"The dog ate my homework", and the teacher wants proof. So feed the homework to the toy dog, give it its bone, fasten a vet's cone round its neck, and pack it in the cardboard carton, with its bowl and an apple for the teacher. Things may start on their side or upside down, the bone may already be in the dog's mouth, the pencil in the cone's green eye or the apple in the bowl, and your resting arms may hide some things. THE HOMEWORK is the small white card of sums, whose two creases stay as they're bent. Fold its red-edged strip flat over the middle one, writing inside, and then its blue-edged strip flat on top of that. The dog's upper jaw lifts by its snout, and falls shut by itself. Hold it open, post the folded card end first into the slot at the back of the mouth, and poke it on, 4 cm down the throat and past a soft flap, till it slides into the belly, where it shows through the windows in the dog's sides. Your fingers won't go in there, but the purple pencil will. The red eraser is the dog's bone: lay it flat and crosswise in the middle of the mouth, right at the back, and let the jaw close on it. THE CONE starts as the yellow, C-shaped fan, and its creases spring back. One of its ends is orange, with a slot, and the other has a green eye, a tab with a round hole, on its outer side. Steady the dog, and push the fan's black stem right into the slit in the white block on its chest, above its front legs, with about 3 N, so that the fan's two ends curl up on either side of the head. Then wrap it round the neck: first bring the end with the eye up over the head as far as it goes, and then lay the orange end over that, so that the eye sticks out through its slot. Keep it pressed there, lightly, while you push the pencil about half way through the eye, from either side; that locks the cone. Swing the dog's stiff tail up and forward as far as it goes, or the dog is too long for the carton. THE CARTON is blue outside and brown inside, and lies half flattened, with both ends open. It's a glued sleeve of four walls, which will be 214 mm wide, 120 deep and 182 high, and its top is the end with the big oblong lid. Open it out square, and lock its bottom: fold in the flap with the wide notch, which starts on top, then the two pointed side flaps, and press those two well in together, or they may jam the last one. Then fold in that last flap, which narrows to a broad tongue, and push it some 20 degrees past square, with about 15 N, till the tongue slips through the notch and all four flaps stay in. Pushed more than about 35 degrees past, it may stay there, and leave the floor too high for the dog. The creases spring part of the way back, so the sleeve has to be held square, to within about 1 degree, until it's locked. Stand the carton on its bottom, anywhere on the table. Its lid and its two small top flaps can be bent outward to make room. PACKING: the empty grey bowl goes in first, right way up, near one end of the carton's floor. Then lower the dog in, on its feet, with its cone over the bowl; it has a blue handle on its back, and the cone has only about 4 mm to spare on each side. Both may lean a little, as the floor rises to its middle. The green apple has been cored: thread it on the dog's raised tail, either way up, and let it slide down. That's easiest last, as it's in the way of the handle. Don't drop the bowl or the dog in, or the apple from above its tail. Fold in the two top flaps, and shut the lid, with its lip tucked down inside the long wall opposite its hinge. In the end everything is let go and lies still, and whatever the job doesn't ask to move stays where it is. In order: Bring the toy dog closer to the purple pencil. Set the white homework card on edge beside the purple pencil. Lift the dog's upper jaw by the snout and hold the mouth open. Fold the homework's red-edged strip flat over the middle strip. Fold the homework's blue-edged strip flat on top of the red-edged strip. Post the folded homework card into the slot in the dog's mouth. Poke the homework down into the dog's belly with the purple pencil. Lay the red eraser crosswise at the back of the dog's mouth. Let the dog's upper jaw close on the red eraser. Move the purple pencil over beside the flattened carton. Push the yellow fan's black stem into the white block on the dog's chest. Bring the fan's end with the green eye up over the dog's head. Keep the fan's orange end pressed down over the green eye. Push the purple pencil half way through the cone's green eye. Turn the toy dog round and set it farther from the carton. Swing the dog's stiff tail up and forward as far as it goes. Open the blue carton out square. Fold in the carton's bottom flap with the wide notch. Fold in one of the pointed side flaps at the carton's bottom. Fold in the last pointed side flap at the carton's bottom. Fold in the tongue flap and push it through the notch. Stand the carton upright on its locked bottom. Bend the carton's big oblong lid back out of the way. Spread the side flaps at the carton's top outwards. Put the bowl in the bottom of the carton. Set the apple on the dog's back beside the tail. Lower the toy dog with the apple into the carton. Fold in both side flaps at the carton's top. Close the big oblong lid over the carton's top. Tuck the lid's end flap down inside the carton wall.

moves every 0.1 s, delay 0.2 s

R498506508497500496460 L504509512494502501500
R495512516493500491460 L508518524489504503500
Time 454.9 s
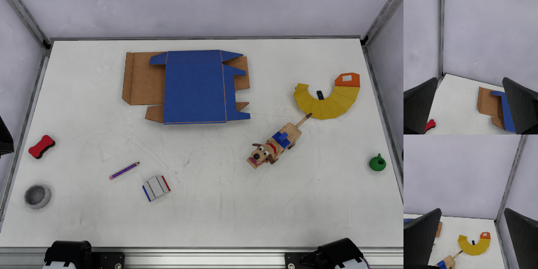C565 R578579299499470595599489497087 L415589305480474594597484517088

R495512517493500491460 L508518524489503503500
R493518525489500488484 L512523530486505504500
R490521528488499485489 L515525530485506505500
R488521526488497485500 L512523527485505506500
